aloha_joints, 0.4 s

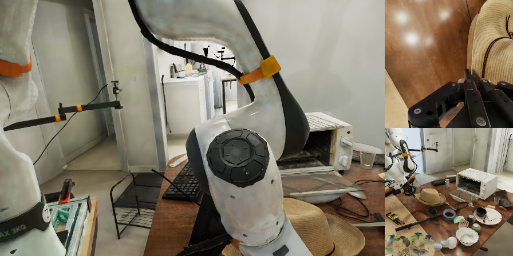R joints -10 25 -10 -138 81 151 -58, 450 -124 78, 30 34 -89, 54 71 45, 5. Camera 241 -475 489, 23 93 -28, 96 -26 -8
[-0.179, 0.438, -0.170, -2.415, 1.417, 2.630, -1.016, 0.05]

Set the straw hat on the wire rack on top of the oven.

[-0.109, 0.081, -0.197, -2.546, 1.050, 2.596, -0.559, 0.00]
